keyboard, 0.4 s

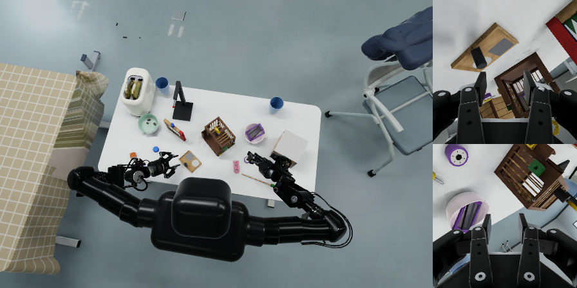R 168 1274 316, -41 64 66, -82 -57 5, 38. L -218 1358 306, 63 65 42, -16 -42 89, 47. Camera 1444, -1 96 28, 100 1 0

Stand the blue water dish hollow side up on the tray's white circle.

R> d12 f26 s20 k8 e8 j4 L> a33 w15 i16 e22 j19
